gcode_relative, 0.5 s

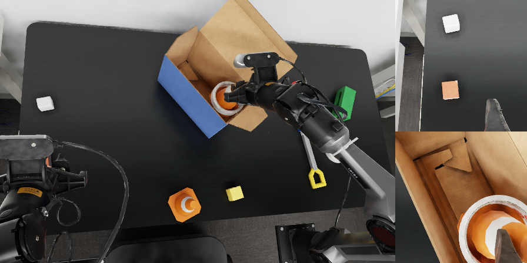R 412 -105 222, 49 8 -87, 15 -99 0, 27. L 259 317 269, 56 -3 -82, -6 -100 0, 38. Camera 163 197 850, 22 -27 -94, -12 -96 25

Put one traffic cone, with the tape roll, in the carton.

T1 G91 G1 X-0.3 Y0.0 Z-34.9 A0.0 B0.0 C0.0 S20.6
T2 G91 G1 X0.0 Y0.0 Z0.0 A0.0 B0.0 C0.0 S38.1
